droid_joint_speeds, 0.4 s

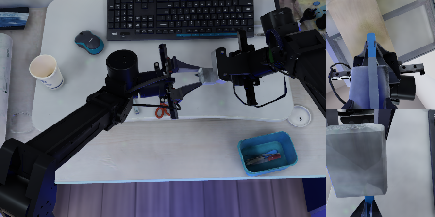R joints 14 108 95 -50 -40 -78, 412 -83 127, 15 70 -70, 95 8 29, 7. L joints -25 105 68 26 53 -148, 389 -35 167, 18 -98 -12, 94 13 33, 29. Camera 2 1 864, 41 7 -91, -1 -100 -8

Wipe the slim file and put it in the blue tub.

[0.00, 0.00, 0.00, 0.00, 0.00, 0.00, 1.00, 0.04, 0.05, -0.04, 0.07, 0.04, 0.01, 1.00]
